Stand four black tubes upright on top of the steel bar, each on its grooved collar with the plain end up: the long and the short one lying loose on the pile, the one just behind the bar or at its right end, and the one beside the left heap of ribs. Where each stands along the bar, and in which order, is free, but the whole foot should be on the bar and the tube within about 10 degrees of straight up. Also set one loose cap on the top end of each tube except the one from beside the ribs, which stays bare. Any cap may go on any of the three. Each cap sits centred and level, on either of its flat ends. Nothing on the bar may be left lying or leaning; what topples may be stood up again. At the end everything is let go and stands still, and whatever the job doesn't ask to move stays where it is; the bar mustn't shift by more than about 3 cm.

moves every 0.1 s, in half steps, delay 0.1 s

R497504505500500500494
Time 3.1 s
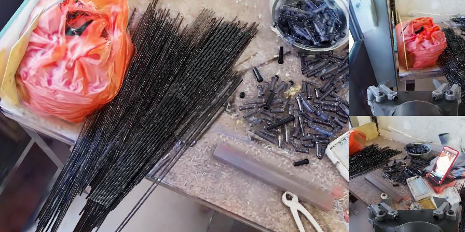C566 R602656261482558580598501522090e576628122 L382658299543558569586498449090e364626158

R492508510500500500494
R473526533497494495488e531460509
R458540555493486489488e557442523
R444554559482466476488
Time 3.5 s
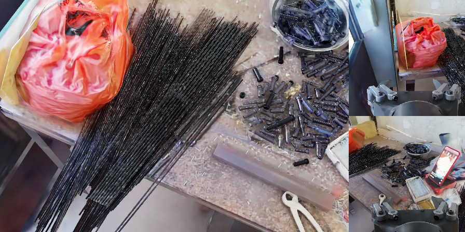C566 R599660267482560578597497525077e583623127 L382658299543558569586498449090e364626158

R448554558477452462488
R452548559473446457488
R458546557473448455488e609430630
R458546557473448455488e597442647
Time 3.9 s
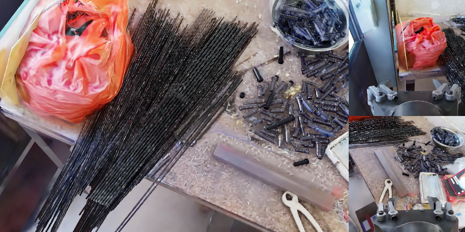C566 R590670278478577560581480556063e601613143 L382658299543558569586498449090e364626158

R458550555473446455488
R459546559473446457488
R459546559473448457488
R459546561473448455488
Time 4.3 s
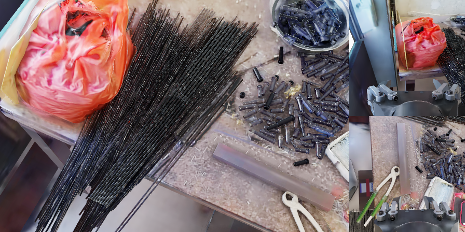C566 R582680289488593536544473586047e617606177 L382658299543558569586498449090e364626158

R459548559473448455488
R459548559473448457488
R461548559473448457488
R464548556476454460489e442454670
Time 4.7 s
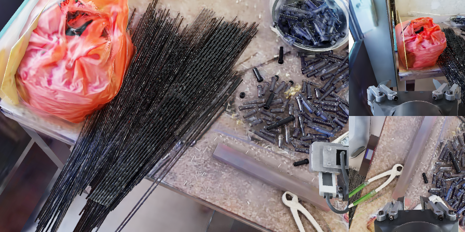C566 R574690301510598516500484599031e617605215 L382658299543558569586498449090e364626158

R468548555479460464493e427444657
R483542547488476474500
R485538541493490487500
R495528524
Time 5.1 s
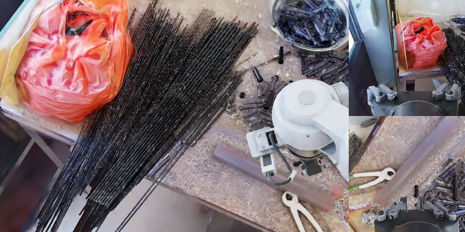C566 R566700312528596508474499596022e605598243 L382658299543558569586498449090e364626158

R498516511e482472521
R503506503e490468509
R507498504
R503500503
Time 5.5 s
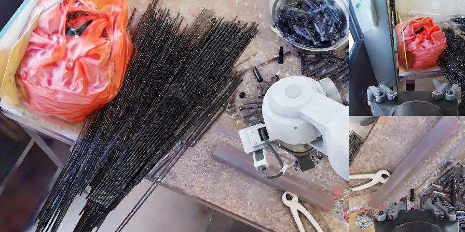C566 R566702313528596508473500596022e602596247 L382658299543558569586498449090e364626158

hold
hold
R504510501
R507518502
R511530502
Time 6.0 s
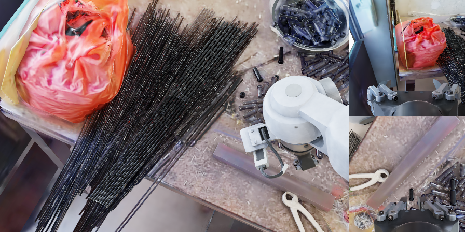C566 R566703313529595508473500596022e601596248 L382658299543558569586498449090e364626158

R511536502e492490510
R510532500e488484511
R513520501
R507512502
